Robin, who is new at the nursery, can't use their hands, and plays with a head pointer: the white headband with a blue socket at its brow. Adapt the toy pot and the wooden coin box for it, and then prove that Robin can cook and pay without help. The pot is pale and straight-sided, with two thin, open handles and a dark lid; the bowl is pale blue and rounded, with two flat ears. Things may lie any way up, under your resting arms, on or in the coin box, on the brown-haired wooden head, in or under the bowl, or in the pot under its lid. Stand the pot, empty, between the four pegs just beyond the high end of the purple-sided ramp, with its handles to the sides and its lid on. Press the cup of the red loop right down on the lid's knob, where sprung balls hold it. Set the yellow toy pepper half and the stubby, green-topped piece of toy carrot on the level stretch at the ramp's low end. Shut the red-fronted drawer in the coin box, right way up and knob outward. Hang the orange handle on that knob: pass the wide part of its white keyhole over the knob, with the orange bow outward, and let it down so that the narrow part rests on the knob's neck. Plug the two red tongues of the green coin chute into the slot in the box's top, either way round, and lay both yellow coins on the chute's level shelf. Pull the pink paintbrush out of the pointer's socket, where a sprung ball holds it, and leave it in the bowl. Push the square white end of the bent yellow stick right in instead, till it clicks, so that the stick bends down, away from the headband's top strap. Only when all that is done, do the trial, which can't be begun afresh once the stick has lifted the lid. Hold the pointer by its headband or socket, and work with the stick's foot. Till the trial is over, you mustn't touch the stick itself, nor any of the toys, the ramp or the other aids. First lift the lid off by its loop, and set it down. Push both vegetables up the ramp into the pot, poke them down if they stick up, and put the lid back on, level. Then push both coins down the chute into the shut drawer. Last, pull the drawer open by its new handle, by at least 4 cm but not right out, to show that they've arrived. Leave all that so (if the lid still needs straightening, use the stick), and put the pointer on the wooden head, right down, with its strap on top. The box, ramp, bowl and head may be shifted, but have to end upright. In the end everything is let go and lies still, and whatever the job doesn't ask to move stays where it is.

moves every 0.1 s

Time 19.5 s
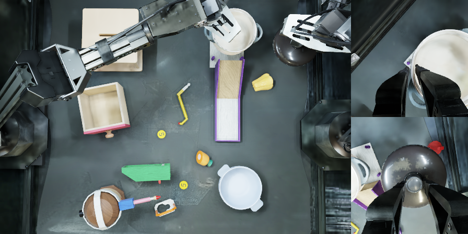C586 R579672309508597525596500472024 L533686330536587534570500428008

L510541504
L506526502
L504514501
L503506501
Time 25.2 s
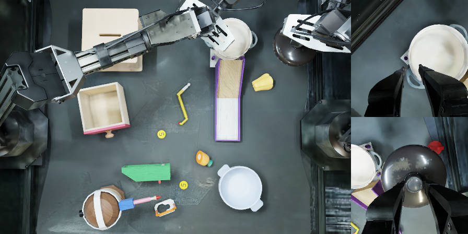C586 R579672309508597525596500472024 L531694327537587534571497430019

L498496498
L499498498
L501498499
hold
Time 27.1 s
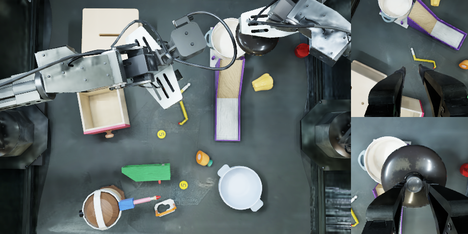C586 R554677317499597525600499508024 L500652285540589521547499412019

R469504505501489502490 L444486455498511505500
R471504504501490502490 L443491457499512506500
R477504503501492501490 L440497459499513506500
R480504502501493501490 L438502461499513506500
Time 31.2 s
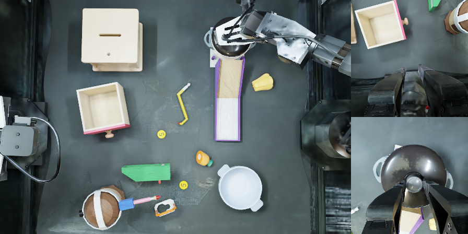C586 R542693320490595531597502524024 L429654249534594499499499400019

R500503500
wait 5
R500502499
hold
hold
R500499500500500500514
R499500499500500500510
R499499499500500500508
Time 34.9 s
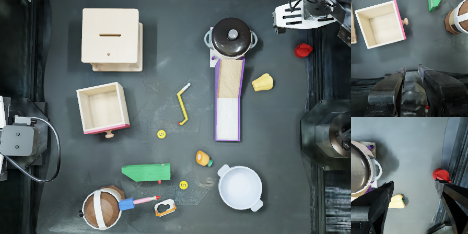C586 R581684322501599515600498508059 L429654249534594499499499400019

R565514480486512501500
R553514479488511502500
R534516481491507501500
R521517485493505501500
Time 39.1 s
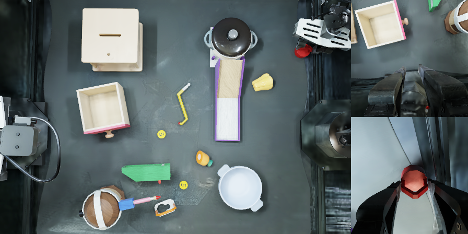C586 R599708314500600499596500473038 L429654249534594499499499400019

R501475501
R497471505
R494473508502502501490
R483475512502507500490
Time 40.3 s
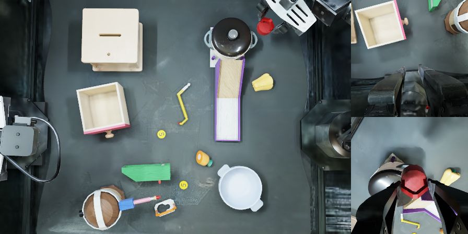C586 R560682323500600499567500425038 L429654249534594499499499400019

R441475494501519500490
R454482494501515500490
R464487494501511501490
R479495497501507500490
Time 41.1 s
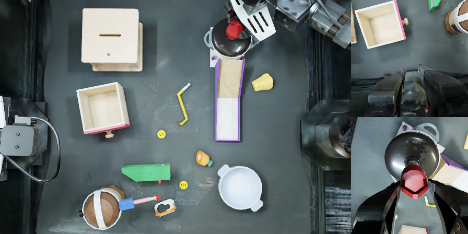C586 R542682320499600500550500413038 L429654249534594499499499400019

R502509501
R502502501
hold
R502500501
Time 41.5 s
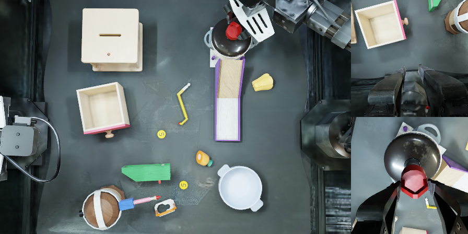C586 R542683320500600500550500413038 L429654249534594499499499400019

hold
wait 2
R502502502
R504505503500499499490
R504505503
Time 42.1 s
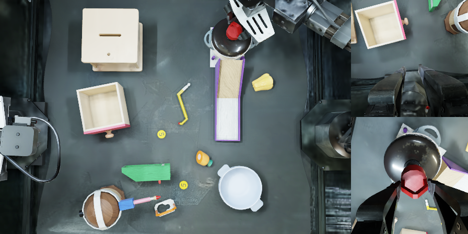C586 R542684320500600500550500413038 L429654249534594499499499400019

R503503502
R502501502
R503501502
R502502502
R502504502
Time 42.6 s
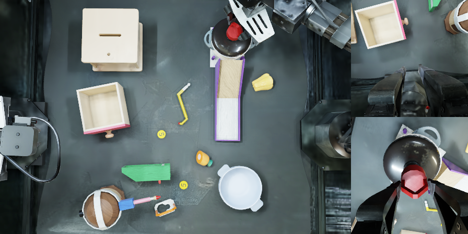C586 R542684320501600500550500414038 L429654249534594499499499400019

R502504502
R501504502
R502505502
R502504502
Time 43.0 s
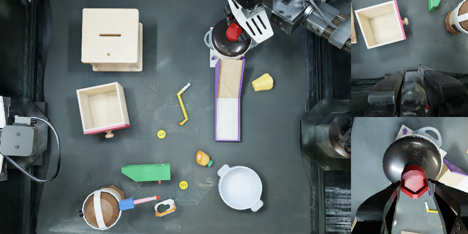C586 R542686320501600500550500414038 L429654249534594499499499400019

R502503502
R502502502
R502501502
R502501502
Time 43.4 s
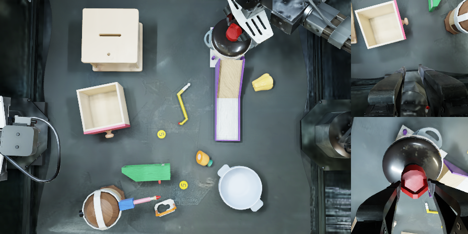C586 R543686320501600500550500414038 L429654249534594499499499400019

R502505501
R501509501
R501509500
R501508500
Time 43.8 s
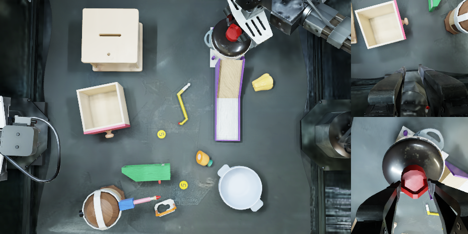C586 R543688320501600500550500414038 L429654249534594499499499400019

R501507500499500499490
R501505500
R501504499
R500503499
R500501500
R500500500
R500499500
R500498500500500500490
hold
R499498501
R499498501
R500498502
R499498501
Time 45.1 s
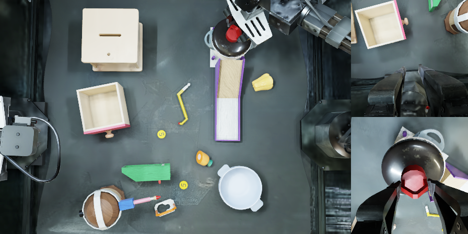C586 R543689320501600500551499414038 L429654249534594499499499400019

hold
R499498501
R499499501
R499499501
R499499501
R499499500501500501523
R499499500501500500523
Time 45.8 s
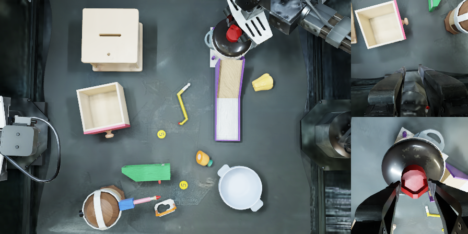C586 R543689320501600500550499414047 L429654249534594499499499400019

R500499500500500500520
R500500499500500500505
hold
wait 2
R500484499
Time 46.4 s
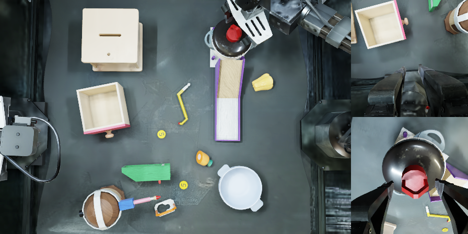C586 R543689321501600500550499414059 L429654249534594499499499400019

R500469499
R499461500
R500461500
R502472495
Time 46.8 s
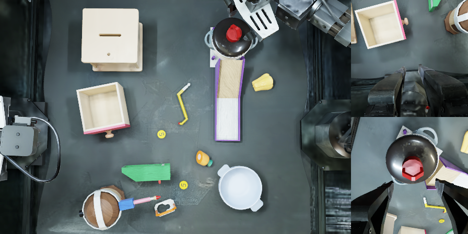C586 R543678320502600500551499414059 L429654249534594499499499400019

R505482491500502501500
R513494482501504501500
R522505473500505501500
R533517463500506501500
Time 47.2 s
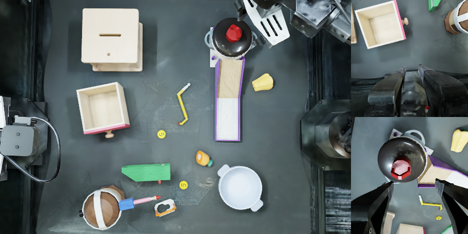C586 R549676314500600501546500411059 L429654249534594499499499400019

R540525455500507501500
R543530451500508501500
R545535450500507501500
R540534457500506500500
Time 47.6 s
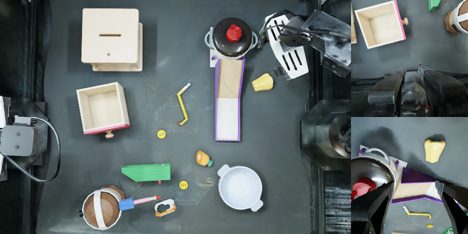C586 R563685299498600503537503407059 L429654249534594499499499400019

R535533463499505500500
R525530474499503499500
R516526482
R509529488
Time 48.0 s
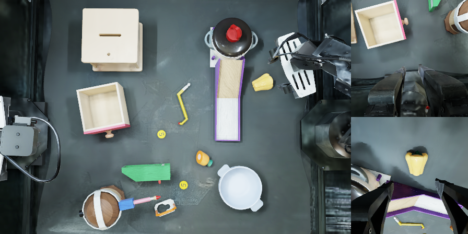C586 R571693292496600504534505406059 L429654249534594499499499400019

R506533493
R504525495
R503516495498501498500
R504510495498500498500
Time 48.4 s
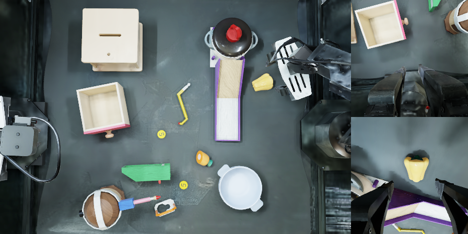C586 R571698292496600504533506406059 L429654249534594499499499400019

R504509494498500497500
R504508494498500497500
R504508494497500497500
R503506496
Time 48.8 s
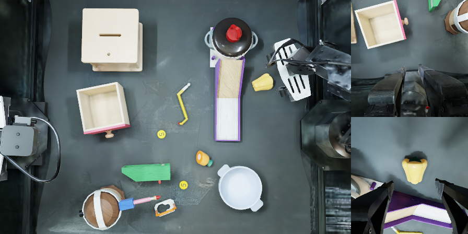C586 R571700291497600503533504406059 L429654249534594499499499400019

R502503497
R501501498
R500500500
hold
R500512501497500498500
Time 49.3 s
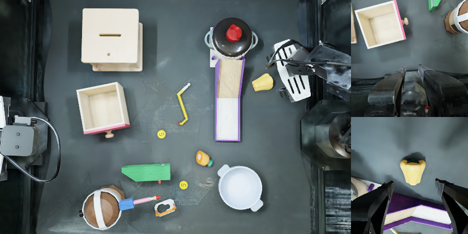C586 R572701290498600502533502406059 L429654249534594499499499400019

R500523502494500495500
R499527502495499496500
R497524504
R497518504
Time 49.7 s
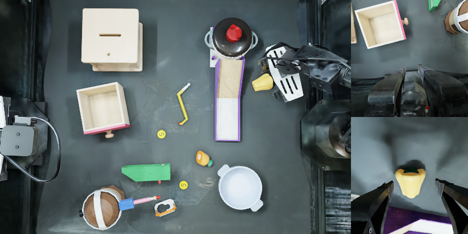C586 R572710290503600496534495406059 L429654249534594499499499400019

R499515503
R501509502
R501504502
hold
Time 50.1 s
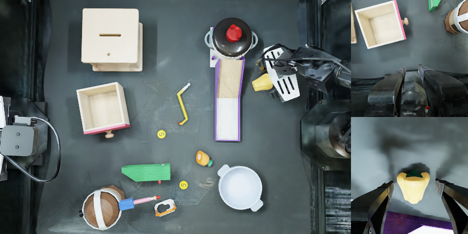C586 R571713290502600497534496406059 L429654249534594499499499400019

hold
R501500502
hold
R501500501500500500460
R501500500500500500460
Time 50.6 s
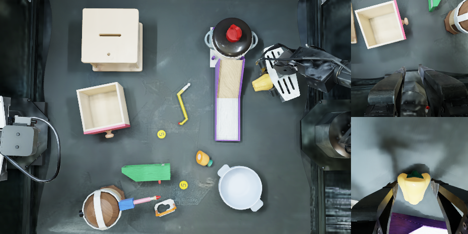C586 R571713290503600496534496406045 L429654249534594499499499400019

R501500500500500500460
R500499500500501500460
R500499500500500500460
R500500501500500500460
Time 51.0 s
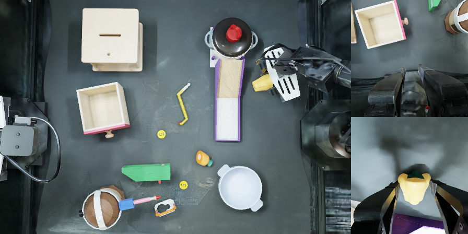C586 R572713290503600496534496406041 L429654249534594499499499400019

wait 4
R500487500
R500475501
R496472501501502501490
R492475501501502501490
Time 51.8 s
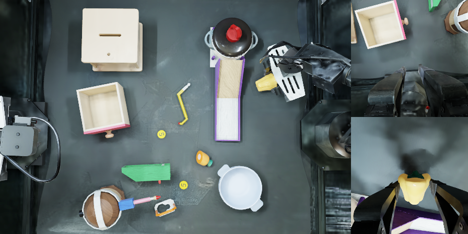C586 R572707290503600495533495406041 L429654249534594499499499400019

R483476497502505501490
R473476493502507501490
R460476483503511501490
R452475476503514501490
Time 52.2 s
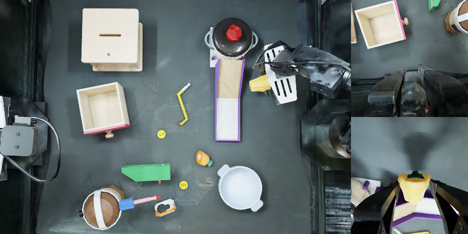C586 R564699286503600497520496402041 L429654249534594499499499400019

R449483468503514502490
R449492464502515502490
R459501468502512502490
R468505472501509501490
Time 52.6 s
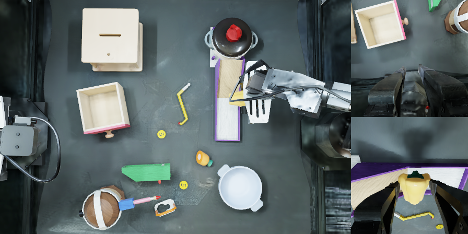C586 R549698275502600498501498400041 L429654249534594499499499400019

R478508482501505501490
R485509489501503501490
R490515495
R494521497
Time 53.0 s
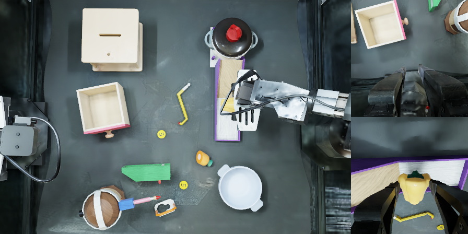C586 R545702272501600499497499400041 L429654249534594499499499400019

R496515498
R499508497
R499503497
R500501496
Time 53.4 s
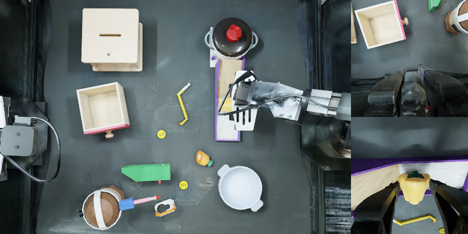C586 R544705272501600499497499400041 L429654249534594499499499400019

R500501497
R500501497
hold
hold
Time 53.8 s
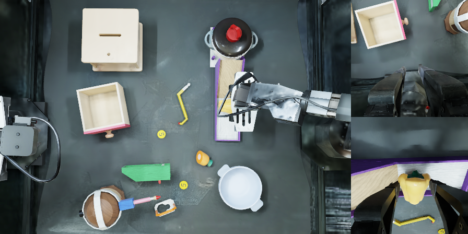C586 R544705271501600499497499400041 L429654249534594499499499400019

hold
R501506501500498501490
R501512501500494501490
R501513501500495501490
R500512502
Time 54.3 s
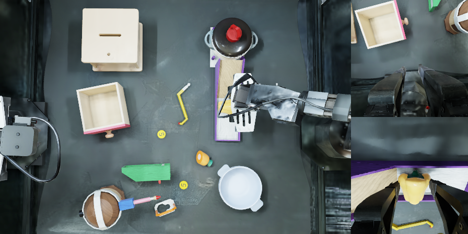C586 R544709271500600500502500400041 L429654249534594499499499400019

R500507501
R501503501
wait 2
R501501501
hold
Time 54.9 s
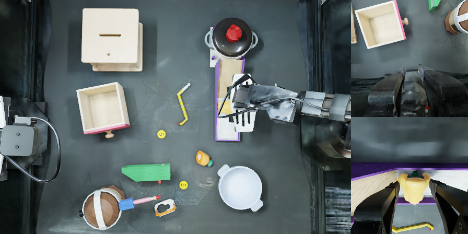C586 R544710271500600500502500400041 L429654249534594499499499400019

hold
R500500501499500500514
R500500502500500500507
R501500501500500500506
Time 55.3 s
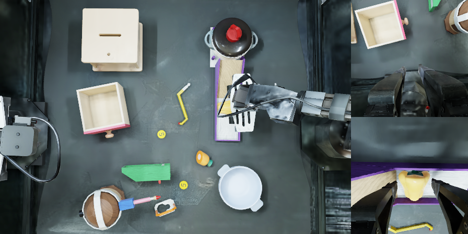C586 R544710271500600499503499400049 L429654249534594499499499400019

hold
hold
hold
R500485499
R500469498
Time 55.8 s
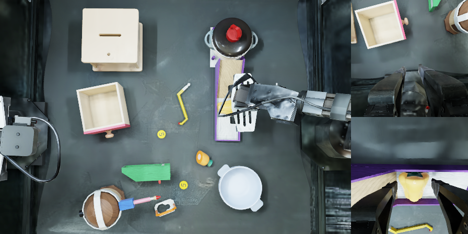C586 R546708271502600499503499400048 L429654249534594499499499400019

R497459499
R493457500
R490467496502489503500
R488476491503479503500
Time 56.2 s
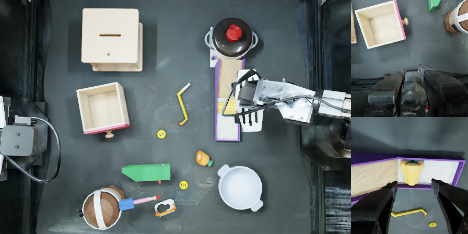C586 R545697271501600499510499400048 L429654249534594499499499400019

R484485485504468504500
R483489481504462504500
R481491479505458504500
R480492478506455504500
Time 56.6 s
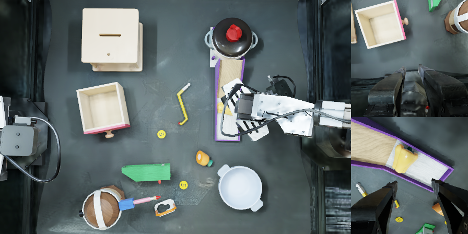C586 R541695265499600504554504416048 L429654249534594499499499400019

R479492475506454504500
R480494474506453503500
R480494474507453503500
R481495473507453503500
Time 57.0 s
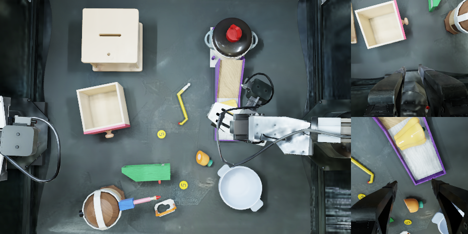C586 R537694256494599508592509461048 L429654249534594499499499400019

R482494471507454503500
R482494470507454503500
R482493469508453503500
R483493468508454503500
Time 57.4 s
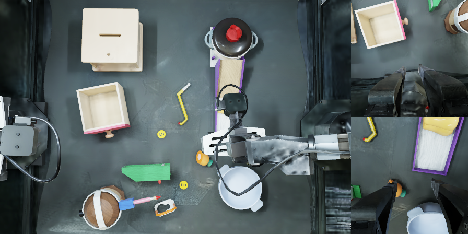C586 R533694247488599511598510519048 L429654249534594499499499400019

R485492467508454503500
R485492466508455503500
R486493467507458503500
R487494469507461503500
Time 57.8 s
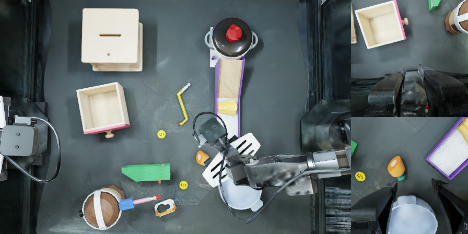C586 R530693237482598512573505568048 L429654249534594499499499400019

R487499475505470503500
R488502480504477504500
R487511489502488504500
R487518495501495503500
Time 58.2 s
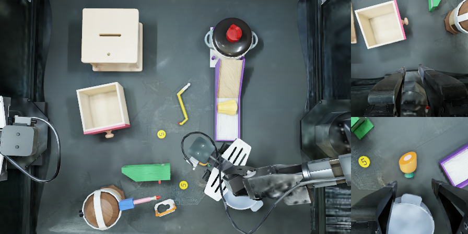C586 R527696232477597512555503583048 L429654249534594499499499400019

R491513498
R495506498
R497500498
R497498498
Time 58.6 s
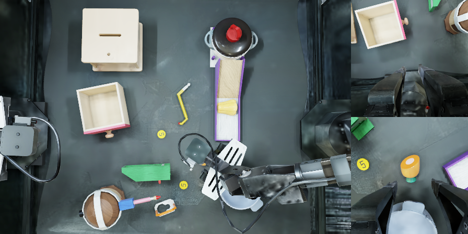C586 R526699232477597512554503584048 L429654249534594499499499400019

R497498498
R498498498
R498498498
R498498499
R499499499
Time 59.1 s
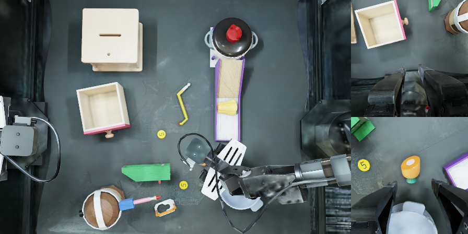C586 R526699232476596512554503584048 L429654249534594499499499400019

hold
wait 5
R498509499502499503512
R496519498504498506512
R496527500503497505507
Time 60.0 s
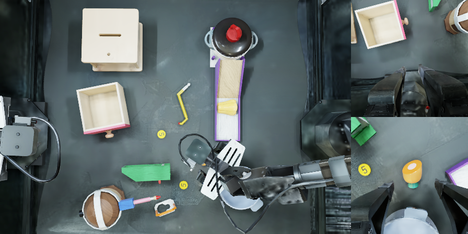C586 R524702232471595514554504584059 L429654249534594499499499400019

R496527501502497502500
R496523504
R497521504
R499513504
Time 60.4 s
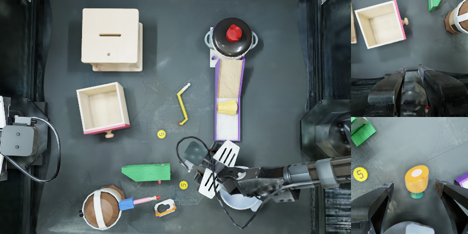C586 R522709232469594514551504586059 L429654249534594499499499400019

R501508504
R502505504
R502504504
R502504504
R501503503
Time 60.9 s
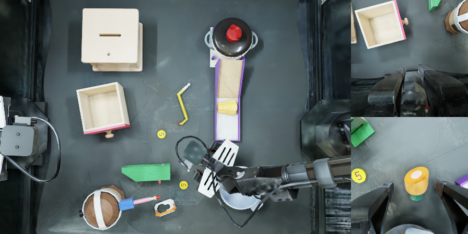C586 R522710232469594514551504586059 L429654249534594499499499400019

R502503503
R501502501
hold
hold
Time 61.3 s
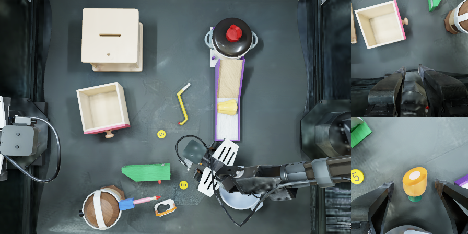C586 R523710232470594514552504585059 L429654249534594499499499400019

hold
hold
R500500500500501500460
R501500500500500500460
R500500501500500500460
